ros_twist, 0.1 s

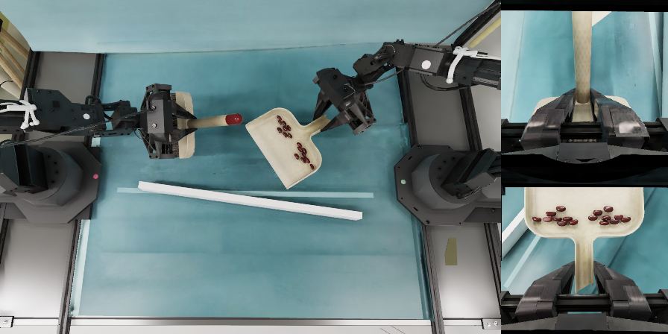R 117 -161 125, -33 47 -82, 84 54 -3, 25. L 111 129 128, 24 -75 -62, -95 -4 -31, 18. Camera -162 14 795, 25 -2 -97, 1 -100 3

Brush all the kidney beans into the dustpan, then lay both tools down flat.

right_twist: {linear: {x: 0.015, y: 0.010, z: -0.017}, angular: {x: 0.01, y: 0.03, z: 0.67}}
right_gripper: {position: 0.000}
left_twist: {linear: {x: 0.010, y: 0.019, z: -0.051}, angular: {x: 0.48, y: 0.12, z: 0.00}}
left_gripper: {position: 0.000}
